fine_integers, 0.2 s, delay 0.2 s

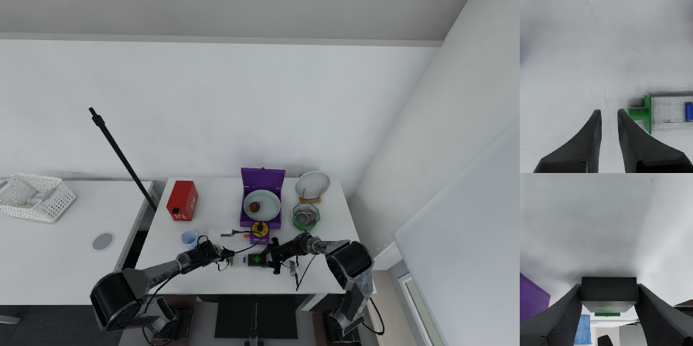R 220 -38 21, 0 64 -77, -100 -1 -1, 46. L 222 152 62, 31 -1 -95, 3 -100 2, 14. Camera -96 -5 934, 66 -1 -75, 1 -100 2
22004,-3793,2084,-18288,18050,6586,4582,22151,15202,6188,30871,523,4984,1382

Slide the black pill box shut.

21981,-3787,2082,-18299,18043,6593,4208,21533,15412,4662,31143,491,4449,1460
